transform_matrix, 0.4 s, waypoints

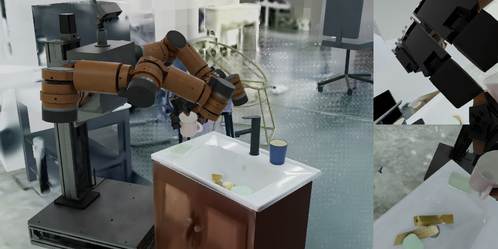R 373 -31 204, -53 1 -85, -33 -92 19, 100, tips -95 -62 158, -141 -169 150, -115 -189 151, -38 -91 42, -19 -109 35. L 350 -9 149, 55 -82 -16, -79 -58 22, 57, tips -89 67 154, -121 143 143, -90 156 149, -37 90 43, -19 109 35. Camera 942 -1677 778, -32 88 -34, 94 34 0
right matrix: 0.782 -0.335 -0.526 0.373 -0.387 -0.922 0.012 -0.031 -0.489 0.194 -0.850 0.204; gripper: 0.100; thumb: -0.095 -0.062 0.158; index: -0.141 -0.169 0.150; middle: -0.115 -0.189 0.151; ring: -0.038 -0.091 0.042; little: -0.019 -0.109 0.035
left matrix: 0.268 -0.788 0.554 0.350 -0.003 -0.576 -0.817 -0.009 0.963 0.218 -0.157 0.149; gripper: 0.057; thumb: -0.089 0.067 0.154; index: -0.121 0.143 0.143; middle: -0.090 0.156 0.149; ring: -0.037 0.090 0.043; little: -0.019 0.109 0.035

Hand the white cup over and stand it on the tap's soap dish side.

right matrix: 0.782 -0.331 -0.528 0.376 -0.385 -0.923 0.010 -0.033 -0.491 0.195 -0.849 0.207; gripper: 0.099; thumb: -0.094 -0.063 0.158; ring: -0.037 -0.091 0.043; little: -0.019 -0.109 0.036
left matrix: 0.269 -0.787 0.555 0.350 -0.003 -0.577 -0.817 -0.009 0.963 0.218 -0.157 0.149; gripper: 0.054; thumb: -0.089 0.066 0.155; middle: -0.089 0.156 0.149; little: -0.019 0.109 0.034
